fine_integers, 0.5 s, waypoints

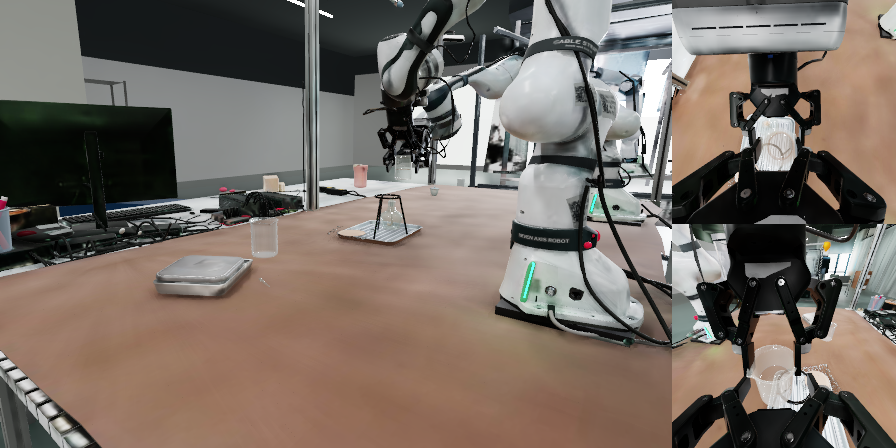R 477 180 205, -18 87 -46, 98 20 0, 87. L 474 174 245, 8 -41 -91, -98 -19 0, 54. Camera -121 1322 310, 58 -78 -21, -80 -60 0
47701,17982,20541,-13675,-16752,-8248,8726,47381,17363,24484,21745,-18010,4773,5386

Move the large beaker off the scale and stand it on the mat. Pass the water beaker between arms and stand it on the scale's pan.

48171,15459,20515,-13691,-16748,-8232,8800,47081,21589,25661,21950,-17799,4913,1357
